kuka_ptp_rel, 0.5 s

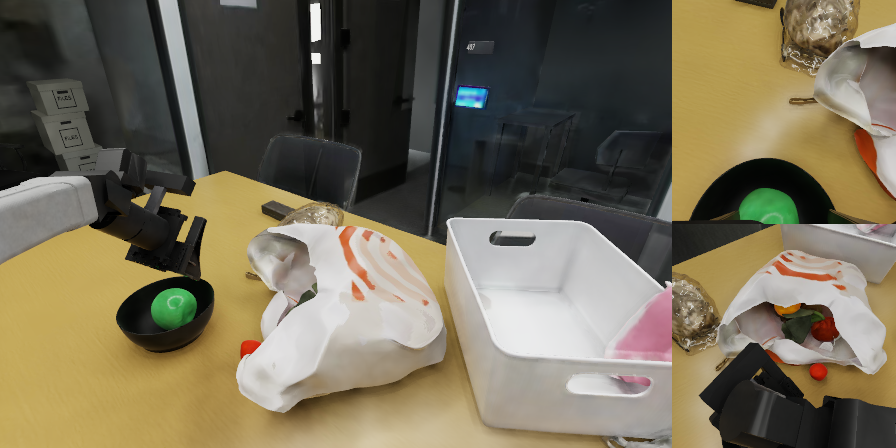R joints 35 100 91 -40 15 18, 380 230 129, 67 15 -73, 21 -98 -2, 74. Camera 72 -319 510, 74 49 -46, 54 -84 -2

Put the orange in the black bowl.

PTP_REL {A1 -9.76, A2 1.55, A3 4.60, A4 -1.78, A5 -2.80, A6 -2.30}
